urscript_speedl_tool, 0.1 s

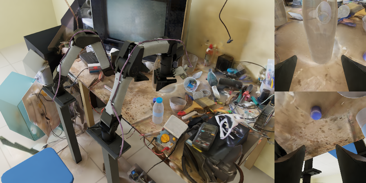R 110 763 957, 0 100 0, 9 0 -100, 60. L 62 805 1123, 100 0 -9, -9 1 -100, 87. Camera 894, 0 64 77, 100 0 0

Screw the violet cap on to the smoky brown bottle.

speedl(in_tool([0.000, -0.003, 0.040, 0.00, -0.01, -0.04]), a=5) # right
rq_move(78) # right
speedl(in_tool([0.000, 0.000, 0.000, 0.00, 0.00, 0.00]), a=5) # left
rq_move(0) # left
